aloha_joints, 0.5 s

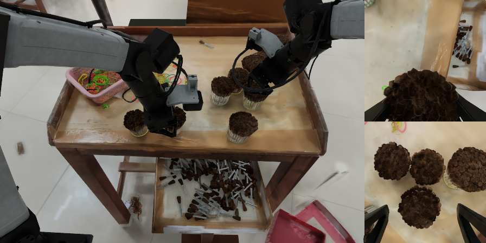R joints 14 109 78 -35 -16 -33, 419 -159 89, 31 36 -88, 77 -64 1, 95. L joints -34 108 70 -39 13 44, 300 66 46, 6 -30 -95, -98 -19 0, 56. Camera -80 -2 554, 61 6 -79, 6 -100 -3
[-0.589, 1.879, 1.223, -0.686, 0.221, 0.772, 0.57, 0.237, 1.905, 1.367, -0.618, -0.282, -0.575, 0.97]

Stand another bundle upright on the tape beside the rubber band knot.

[-0.577, 1.890, 1.199, -0.670, 0.240, 0.799, 0.35, 0.244, 1.901, 1.343, -0.608, -0.279, -0.568, 0.98]
